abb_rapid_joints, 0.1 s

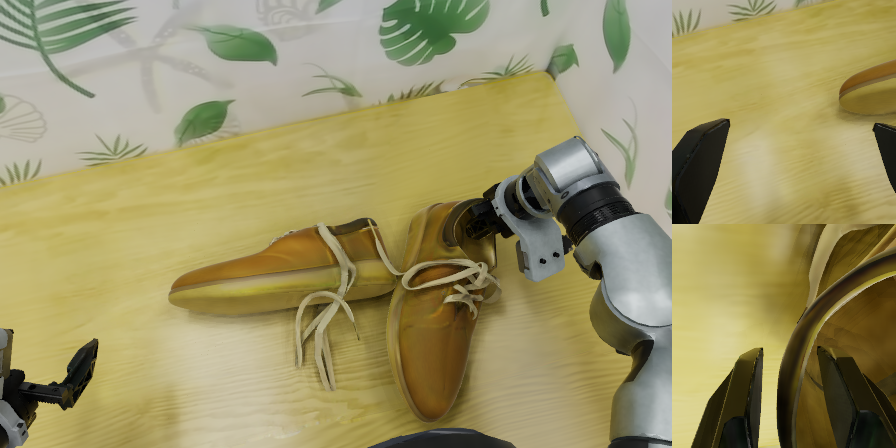R joints -90 -46 77 58 -105 -64 -29, 356 -209 57, 16 19 -97, -20 97 16, 28. L joints -7 68 42 -19 -50 69 -35, 287 291 182, 76 -28 -59, -34 -94 0, 81. Camera 110 43 731, 40 -9 -91, -23 -97 0
T_ROB_R: MoveAbsJ [-89.8,-45.9,76.8,58.0,-105.1,-64.2,-29.1], vmax, fine, tool0;
T_ROB_R: g_MoveTo 28.0;
T_ROB_L: MoveAbsJ [-6.8,68.1,41.6,-18.7,-50.2,69.1,-34.7], vmax, fine, tool0;
T_ROB_L: g_MoveTo 81.4;

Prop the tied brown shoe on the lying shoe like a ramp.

T_ROB_R: MoveAbsJ [-89.9,-45.4,78.7,58.8,-103.6,-63.9,-29.0], vmax, fine, tool0;
T_ROB_R: g_MoveTo 0.0;
T_ROB_L: g_MoveTo 81.5;
